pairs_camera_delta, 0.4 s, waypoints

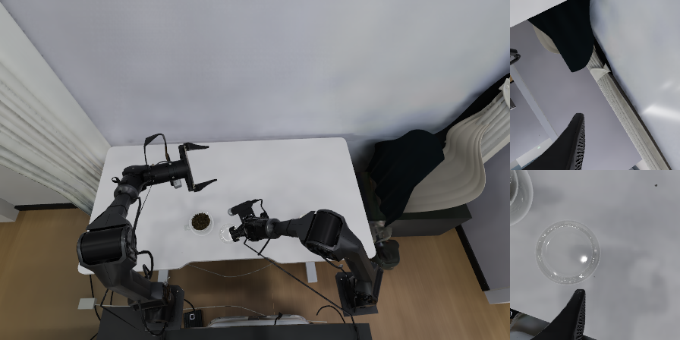R -24 213 1066, -12 16 98, 91 -38 18, 99. L -148 -20 892, 86 -20 47, -24 -97 2, 99. Camera 1160, 1 -51 -86

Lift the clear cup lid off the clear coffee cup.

R: position x=-66 y=+42 z=+12 rotation rx=+0.5 ry=-6.1 rz=-3.2 grip=+1 | L: position x=+0 y=+1 z=-5 rotation rx=+0.1 ry=+1.2 rz=+0.1
